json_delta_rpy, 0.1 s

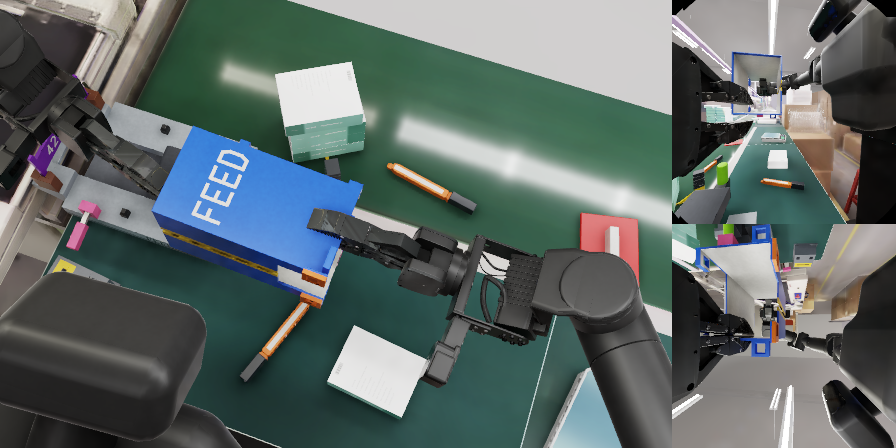R 311 -102 417, 1 100 7, 0 -7 100, 4. L 329 129 300, -26 -96 -8, 0 8 -100, 30. Camera 51 -217 1200, 32 11 -94, 34 -94 0

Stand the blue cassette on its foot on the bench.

{"right": {"position": {"x": -0.3, "y": 0.0, "z": 0.0}, "grip": 0.00}, "left": {"grip": 0.27}}
